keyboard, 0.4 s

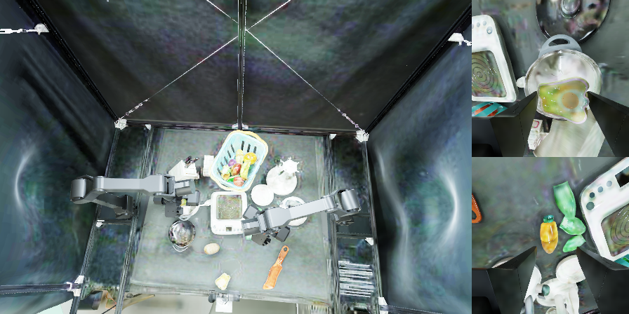R 105 1244 215, -6 98 16, -85 -14 52, 51. L -230 1237 305, 18 98 1, -98 18 8, 59. Camera 1331, -1 93 38, 100 1 0

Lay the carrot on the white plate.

R> d2 f6 i1 q1 l1 L> d1 r1 s1 x16
